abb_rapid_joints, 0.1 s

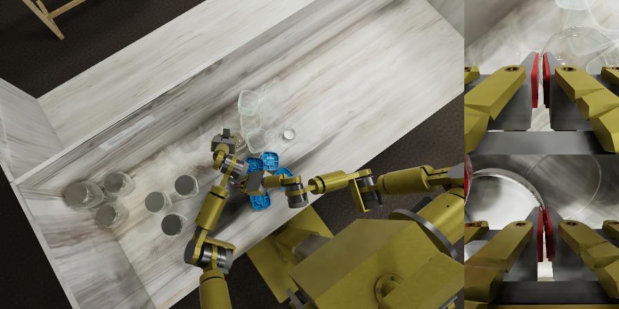R joints -78 111 -158 83 -7 -76 39, 423 98 40, 33 42 -84, -56 81 19, 2. L joints -134 -103 148 -66 -22 71 -18, 621 13 121, 37 -34 -87, -67 -74 1, 3. Camera 333 186 1257, 18 -12 -98, -57 -82 0
T_ROB_R: MoveAbsJ [-78.0,111.3,-158.2,82.9,-6.6,-75.9,38.6], vmax, fine, tool0;
T_ROB_R: g_MoveTo 2.1;
T_ROB_L: MoveAbsJ [-134.3,-102.7,148.2,-65.9,-22.5,71.2,-18.1], vmax, fine, tool0;
T_ROB_L: g_MoveTo 3.4;

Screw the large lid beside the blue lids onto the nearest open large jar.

T_ROB_R: MoveAbsJ [-77.8,111.7,-158.2,82.2,-6.5,-75.7,38.5], vmax, fine, tool0;
T_ROB_R: g_MoveTo 0.0;
T_ROB_L: MoveAbsJ [-134.4,-102.7,148.0,-65.7,-22.5,71.2,-18.2], vmax, fine, tool0;
T_ROB_L: g_MoveTo 0.0;
